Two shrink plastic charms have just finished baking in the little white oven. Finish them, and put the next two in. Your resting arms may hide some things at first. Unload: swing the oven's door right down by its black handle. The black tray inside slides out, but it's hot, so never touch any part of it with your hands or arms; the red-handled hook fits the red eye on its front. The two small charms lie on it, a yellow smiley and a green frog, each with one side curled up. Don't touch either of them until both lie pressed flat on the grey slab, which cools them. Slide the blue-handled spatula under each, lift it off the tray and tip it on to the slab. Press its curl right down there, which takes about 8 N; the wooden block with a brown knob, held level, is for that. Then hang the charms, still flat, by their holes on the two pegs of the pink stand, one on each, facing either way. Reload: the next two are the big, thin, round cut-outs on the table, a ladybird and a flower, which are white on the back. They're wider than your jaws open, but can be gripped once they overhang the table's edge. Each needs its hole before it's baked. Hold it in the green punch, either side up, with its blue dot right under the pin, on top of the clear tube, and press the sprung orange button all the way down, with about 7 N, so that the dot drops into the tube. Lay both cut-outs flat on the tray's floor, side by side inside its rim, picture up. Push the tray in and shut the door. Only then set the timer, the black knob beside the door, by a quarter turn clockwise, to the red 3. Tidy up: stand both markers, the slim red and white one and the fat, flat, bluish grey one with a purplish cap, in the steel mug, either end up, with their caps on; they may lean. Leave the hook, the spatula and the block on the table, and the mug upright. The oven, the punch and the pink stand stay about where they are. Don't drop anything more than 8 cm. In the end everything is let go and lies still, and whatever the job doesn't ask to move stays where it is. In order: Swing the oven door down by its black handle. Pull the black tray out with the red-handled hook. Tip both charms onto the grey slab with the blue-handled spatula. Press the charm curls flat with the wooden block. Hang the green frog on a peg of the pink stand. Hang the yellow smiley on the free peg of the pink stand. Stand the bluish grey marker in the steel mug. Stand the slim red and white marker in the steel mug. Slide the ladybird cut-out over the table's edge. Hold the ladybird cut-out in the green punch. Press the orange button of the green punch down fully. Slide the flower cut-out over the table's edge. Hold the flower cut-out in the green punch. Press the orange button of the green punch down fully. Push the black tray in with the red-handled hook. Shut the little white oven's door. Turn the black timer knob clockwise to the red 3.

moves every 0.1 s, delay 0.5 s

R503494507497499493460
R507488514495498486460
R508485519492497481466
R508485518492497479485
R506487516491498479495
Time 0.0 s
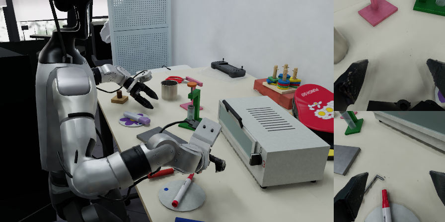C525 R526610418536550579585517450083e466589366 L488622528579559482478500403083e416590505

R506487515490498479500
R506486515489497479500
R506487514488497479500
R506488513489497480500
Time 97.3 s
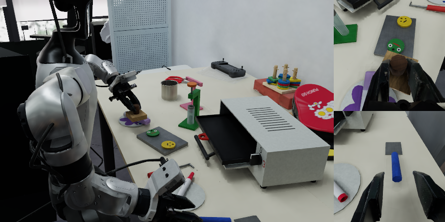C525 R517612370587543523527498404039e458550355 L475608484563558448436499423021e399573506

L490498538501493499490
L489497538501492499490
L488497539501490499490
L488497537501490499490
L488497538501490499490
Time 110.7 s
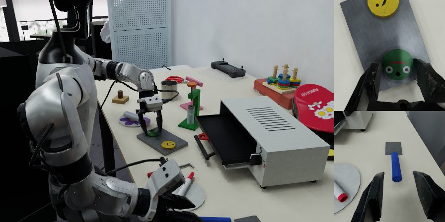C525 R517612370587543523527498404039e458550355 L489624472516588456406500465043e440579511

L510483516516511489500
L510484517516512489500
L512485519517512489500
L513485519518513488500
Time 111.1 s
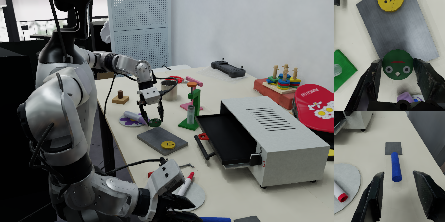C525 R517612370587543523527498404039e458550355 L490617477523592469405514473043e441574513

L513486520518512488500
L513486519517512489500
L515486519517511489500
L516487520517511489500
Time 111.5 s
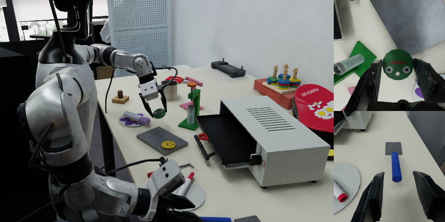C525 R517612370587543523527498404039e458550355 L494612484533593486406532490043e440568514

L517487522517511488500
L517487523518511488500
L518487523518511488500
L518489523518511488500
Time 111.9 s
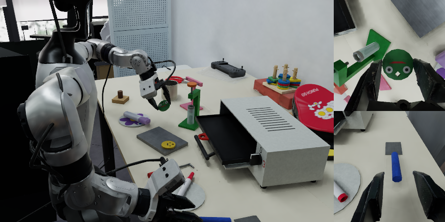C525 R517612370587543523527498404039e458550355 L498608491543590500410543510043e437564515

L518490523517511489500
L517491522517510489500
L519491522517510490500
L519492522516509490500
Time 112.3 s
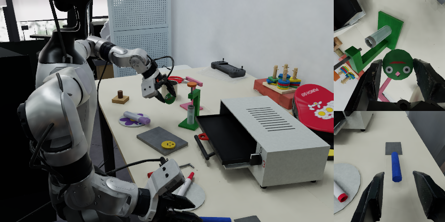C525 R517612370587543523527498404039e458550355 L503605499556582511419551530043e435561516

L516494517512507493500
L514496512510505494500
L513497510508504495500
L513496509507504495500
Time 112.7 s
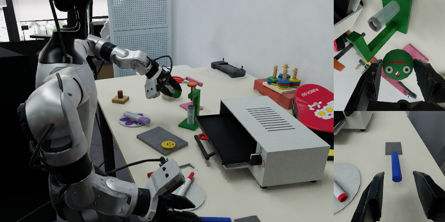C525 R517612370587543523527498404039e458550355 L508603506567572517430554547043e433561516

L511496509506503496500
L509496507505502497500
L509496506503501498500
L509497505
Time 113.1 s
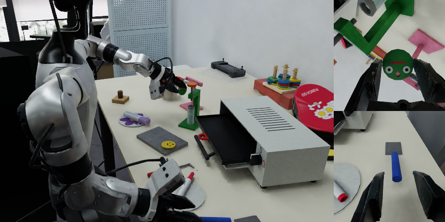C525 R517612370587543523527498404039e458550355 L514602513576562521441551562043e434562516

L510496505
L508495504
L506494502
L504493501
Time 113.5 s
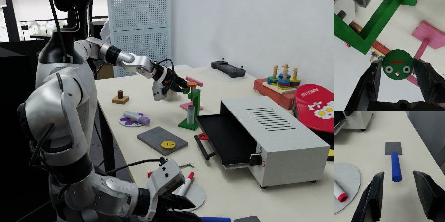C525 R517612370587543523527498404039e458550355 L517603515578558522444550566043e435563516

L504493500
L504493500
L504493500
L503494500
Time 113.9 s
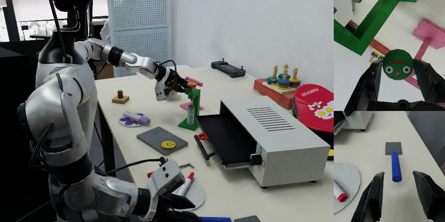C525 R517612370587543523527498404039e458550355 L519604517578558522444550567043e437564515

L501496500
L501497500
hold
hold
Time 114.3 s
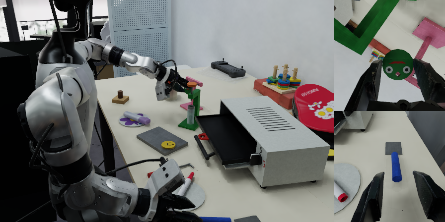C525 R517612370587543523527498404039e458550355 L519603517579558522445550567043e437564515

hold
hold
L502501501
L505501502
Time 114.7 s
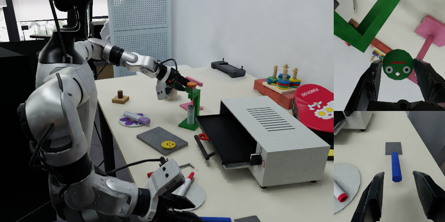C525 R517612370587543523527498404039e458550355 L520602517579557522445550567043e437564515

L506502503500499500500
L507503502
L504502501
L501502501
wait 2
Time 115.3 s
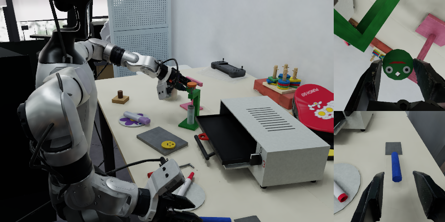C525 R517612370587543523527498404039e458550355 L521602517579557523445550567043e438564515

hold
L500502501
L501502502500499500500
L501502501
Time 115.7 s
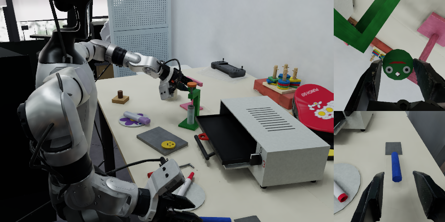C525 R517612370587543523527498404039e458550355 L522602518579557523445550567043e439565515

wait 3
L500502500
L500502500
L502502501
L503502502
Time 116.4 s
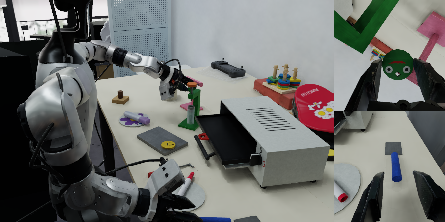C525 R517612370587543523527498404039e458550355 L523603518579557523444550567043e440565515

L504502503
L505501503
L504500502
hold
hold
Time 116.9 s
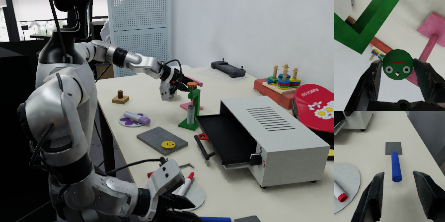C525 R517612370587543523527498404039e458550355 L523603518579557524444550566043e440565515

hold
hold
hold
hold
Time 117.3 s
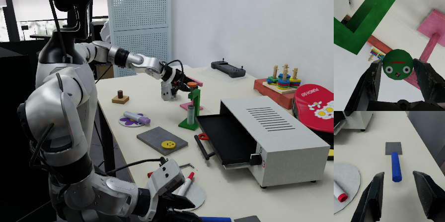C525 R517612370587543523527498404039e458550355 L524604519579557524444550566043e441566514

hold
hold
L503500501
L505500503
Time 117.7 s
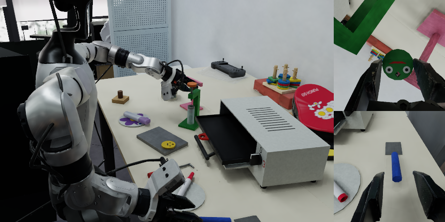C525 R517612370587543523527498404039e458550355 L524604519579557524444550566043e441566514

L504501504
L504501504
L505501505
L504500504
L502501503
hold
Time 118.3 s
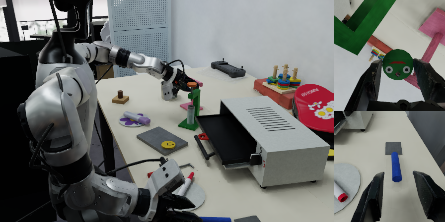C525 R517612370587543523527498404039e458550355 L526604520579557524444550566043e442566514

hold
hold
L500499500500501500514
L500499500500501500513
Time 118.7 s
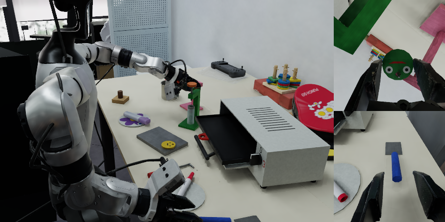C525 R517612370587543523527498404039e458550355 L527604521579557524444550566043e444566514

L500500500500500500507
hold
hold
hold
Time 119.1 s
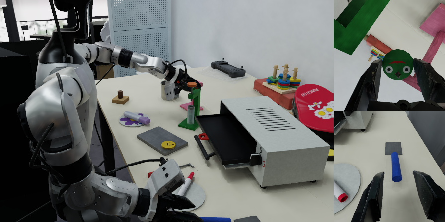C525 R517612370587543523527498404039e458550355 L527604521579557524444550566043e444566514

hold
hold
hold
hold
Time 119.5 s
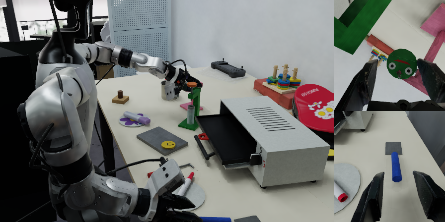C525 R517612370587543523527498404039e458550355 L527604521579557523445550567055e444566514

hold
L492499495
L485497491
L482495485
L483492482
L478493477495500503500
L473494473491498507500
L481497478491498506500
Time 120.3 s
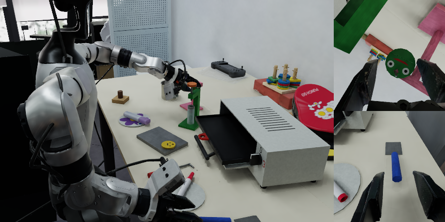C525 R517612370587543523527498404039e458550355 L525604521578557525443549566055e442566514

L481501475490498508500
L477502473488497510500
L479502476490497508500
L479504473488497509500
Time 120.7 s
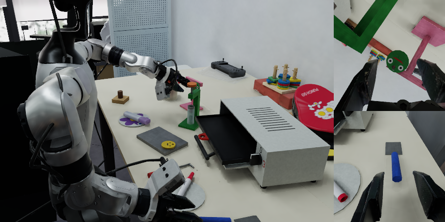C525 R517612370587543523527498404039e458550355 L517602516577560524442549565055e436564516

L477505470487496511500
L481504475489497510500
L482505475488496510500
L481506472487495512500
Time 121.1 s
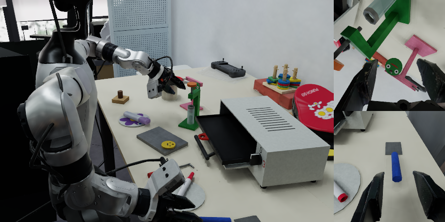C525 R517612370587543523527498404039e458550355 L510602508569569520434549557055e433562516

L480507466484495513500
L481507466484495514500
L484507467484495514500
L486507467484495514500
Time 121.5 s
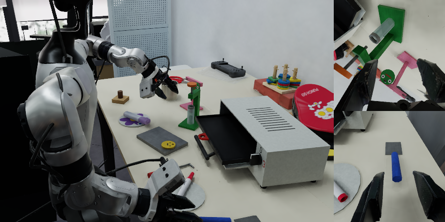C525 R517612370587543523527498404039e458550355 L503603500560579514426548547055e433561516

L488508467483494515500
L491508466483494516500
L495508469484494516500
L498508473485493515500
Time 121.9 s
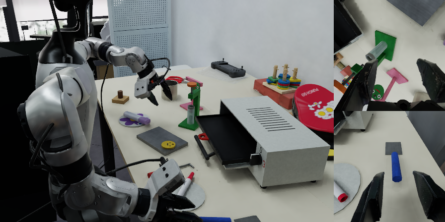C525 R517612370587543523527498404039e458550355 L497605491548588504417544535055e435563516

L501508474485493515500
L504507473485494514500
L508507474486495513500e521504488
L510506477487495512500e519501488
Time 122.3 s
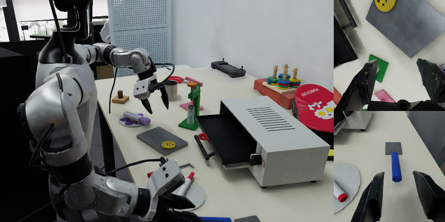C525 R517612370587543523527498404039e458550355 L493607477530594486408532521055e444568513

L508506481490496510500
L506506484492498509500
L506504486494499506500
L506502488495499504500
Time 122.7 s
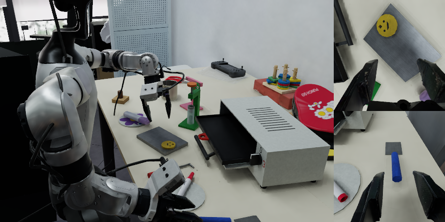C525 R517612370587543523527498404039e458550355 L494610467515594471402518508055e451572509

L505501490496500503500
L505501491496500503500
L505500490496500503500
L504500490496501503500e507495496
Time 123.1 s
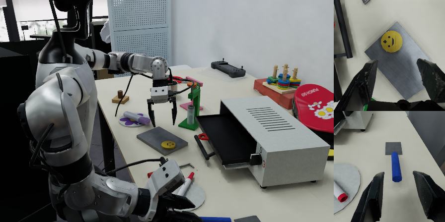C525 R517612370587543523527498404039e458550355 L498612461506592461400507501055e457573505

L504499491496501502500e506494497
L501501493497501501500
L499501495
L499499495
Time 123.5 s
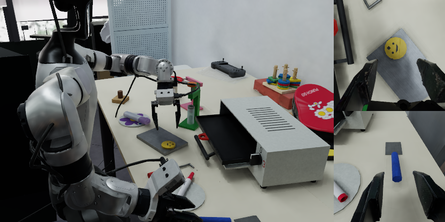C525 R517612370587543523527498404039e458550355 L500613459503590457400503499055e459574503

L498499495
L498500496
L498500496
L499500496
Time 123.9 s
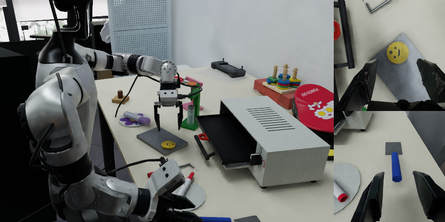C525 R517612370587543523527498404039e458550355 L501613457501589454400500498055e461573502

L499500497
hold
hold
hold
hold
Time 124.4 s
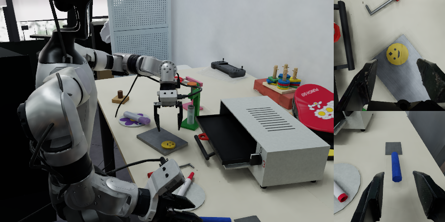C525 R517612370587543523527498404039e458550355 L501613456501589454400501498055e461573502

L500509498
L500516497
L501515498
L502514499
L502513500
L502513500
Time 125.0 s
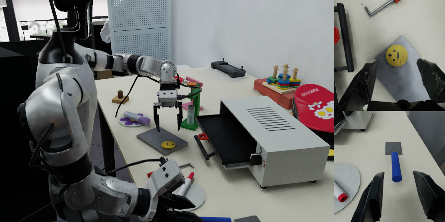C525 R517612370587543523527498404039e458550355 L501613456501588453400501499055e461573502

L502511500
L502509501
L501508501
L501508501
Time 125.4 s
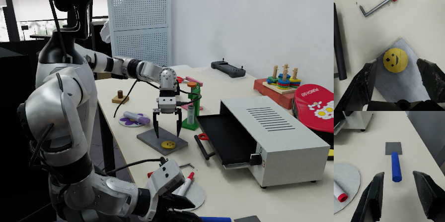C525 R517612370587543523527498404039e458550355 L500617454500588452400499500055e461575501

L501508500
L502508500
L502506501
L501504502
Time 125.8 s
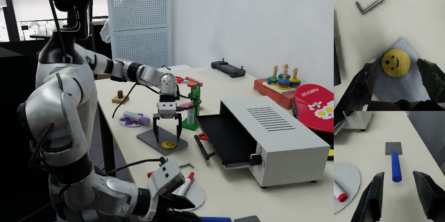C525 R517612370587543523527498404039e458550355 L500621453500588452400500499055e461577500

L501502502
L501502502
L501502502501500500495
L501501502501500500495
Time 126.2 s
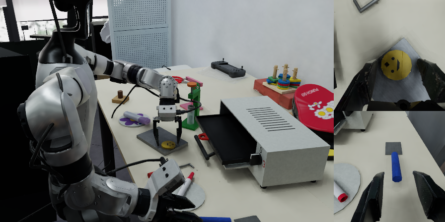C525 R517612370587543523527498404039e458550355 L500623453500588452400500499055e460578500

L500501501501500500494
L500501501501500500494
L501501501501500500494
L501501501500500500494
L501501501500499500494
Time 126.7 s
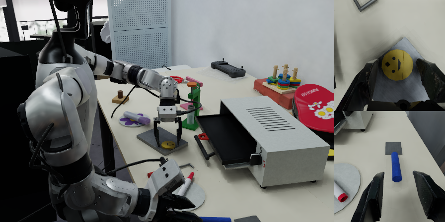C525 R517612370587543523527498404039e458550355 L501624453500588452400500499052e460579499

L501500501500499500494
L501500501500499500495
L501501501500499500495
L501500501500499500507
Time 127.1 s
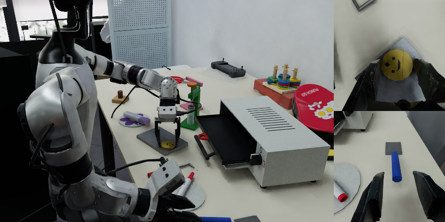C525 R517612370587543523527498404039e458550355 L500624453499588453400499500045e461579499

hold
hold
hold
hold
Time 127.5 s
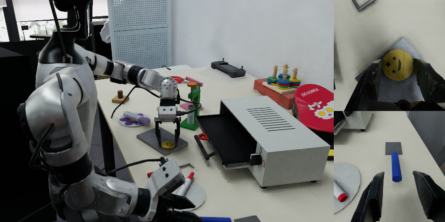C525 R517612370587543523527498404039e458550355 L500624453499588453400499500042e461579499

hold
L499489506502498494500
L500477512504495487500
L497471519505495482500
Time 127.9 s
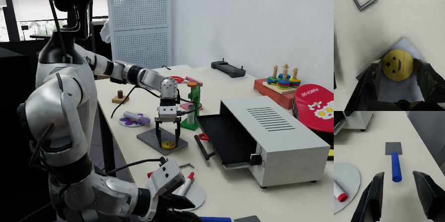C525 R517612370587543523527498404039e458550355 L501624453500588453400500500042e461579499

L497471522505496480500
L498475528505496479500
L499477529505497479500
L500482519503499484500
L500482519503499484500
L500483525504498483500
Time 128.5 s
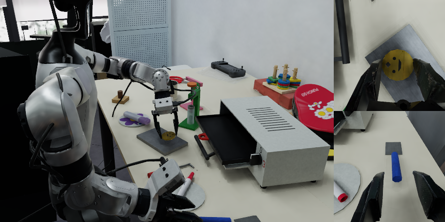C525 R517612370587543523527498404039e458550355 L501619460517590459401514491042e455576505

L500487520504499487500
L502485518504500485500
L501485525504499483500
L500487526504498485500
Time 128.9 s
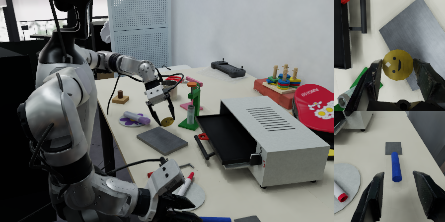C525 R517612370587543523527498404039e458550355 L500613472538586467407535485042e444573512

L503484523504499483500
L503484527504498482500
L501488523503498487500
L503486522503499485500
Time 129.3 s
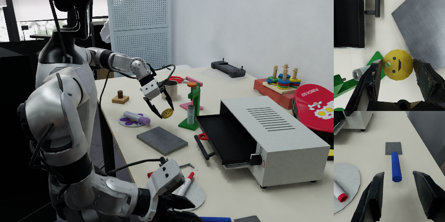C525 R517612370587543523527498404039e458550355 L500610482553581474415550482042e434571515

L503487528503497484500
L501491524503498488500
L503488524503498486500
L503489529503497484500
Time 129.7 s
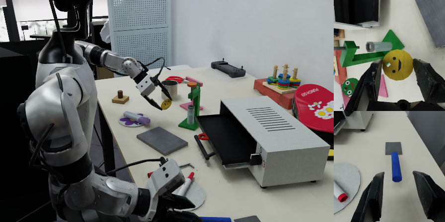C525 R517612370587543523527498404039e458550355 L499607494568571483427566482042e423565516

L501492527503497487500e493501498
L504491528504497486500
L506489532506496483500
L505491524505497488500
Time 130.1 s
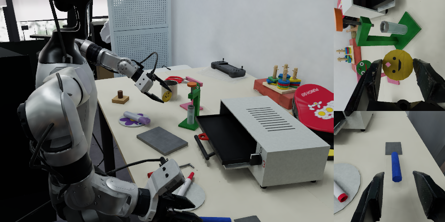C525 R517612370587543523527498404039e458550355 L500605503579561489438577482042e418561515

L504495523504497489500
L506496523504497489500
L506497526504497488500
L503499516503499494500
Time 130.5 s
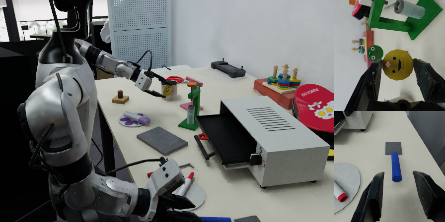C525 R517612370587543523527498404039e458550355 L501602514590544496456588481042e416562514

L504500511502499495500
L507500509502499495500
L507501509502499495500
L505502508502499496500
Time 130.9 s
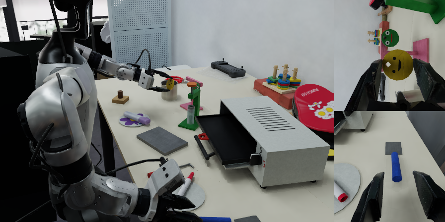C525 R517612370587543523527498404039e458550355 L504600524596529504472595484042e416567514

L504502507502499497500
L503501503
L503501502
L505501501
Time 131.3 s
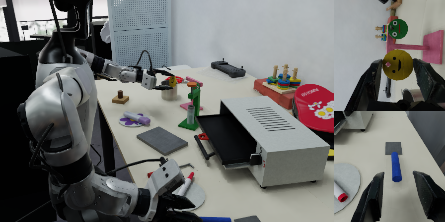C525 R517612370587543523527498404039e458550355 L506600529598520507481597486042e418572514

L506502502
L504503501
L502503500
L501502498
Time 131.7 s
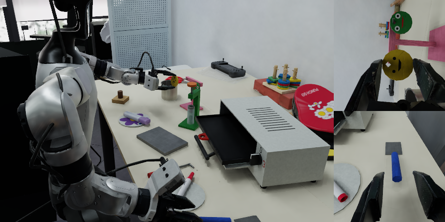C525 R517612370587543523527498404039e458550355 L508600532598516510485598488042e420575514

L500501497
L500500497
L500500497
L500500497
